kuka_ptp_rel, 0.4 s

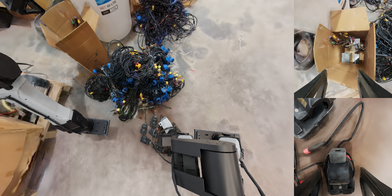R joints 96 130 22 28 15 52, 22 -106 25, 25 20 -95, 68 -74 2, 58. L joints 25 116 133 -80 18 65, 435 473 466, 52 -10 -85, -61 -74 -29, 50. Camera 49 -2 738, 23 7 -97, 10 -99 -4

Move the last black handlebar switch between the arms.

R: PTP_REL {A1 -0.09, A2 0.10, A3 0.14, A4 -0.10, A5 0.00, A6 -0.05}
R: GRIP(57.9)
